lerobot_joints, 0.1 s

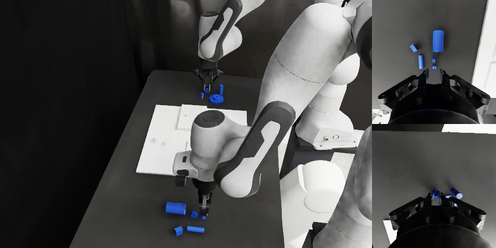R joints -8 19 -17 -140 12 157 9, 436 -465 42, 0 -1 -100, -100 -2 0, 14. L joints -16 3 6 -159 -1 162 -56, 380 188 61, 0 0 -100, 4 -100 0, 32. Camera 345 798 880, 11 -76 -64, -99 -15 0
{"right_j1.pos": -7.9, "right_j2.pos": 18.6, "right_j3.pos": -16.7, "right_j4.pos": -139.6, "right_j5.pos": 12.3, "right_j6.pos": 157.1, "right_j7.pos": 8.9, "right_grip.pos": 17, "left_j1.pos": -15.6, "left_j2.pos": 3.1, "left_j3.pos": 5.9, "left_j4.pos": -158.8, "left_j5.pos": -1.1, "left_j6.pos": 161.9, "left_j7.pos": -55.6, "left_grip.pos": 37}

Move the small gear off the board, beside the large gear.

{"right_j1.pos": -8.4, "right_j2.pos": 20.1, "right_j3.pos": -16.2, "right_j4.pos": -138.2, "right_j5.pos": 12.6, "right_j6.pos": 157.1, "right_j7.pos": 8.0, "right_grip.pos": 0, "left_j1.pos": -15.6, "left_j2.pos": 3.1, "left_j3.pos": 5.9, "left_j4.pos": -158.8, "left_j5.pos": -1.1, "left_j6.pos": 161.9, "left_j7.pos": -55.6, "left_grip.pos": 37}
